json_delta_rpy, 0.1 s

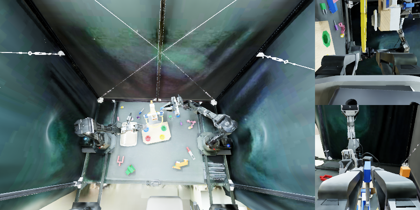R 215 -43 303, -19 98 3, 98 19 0, 8. L 99 95 180, 22 -97 -1, -5 -2 100, 29. Camera -218 19 1240, 44 -2 -90, 1 -100 2

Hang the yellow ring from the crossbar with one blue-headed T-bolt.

{"right": {"position": {"x": 0.6, "y": 0.2, "z": -1.0}, "grip": 0.00}}
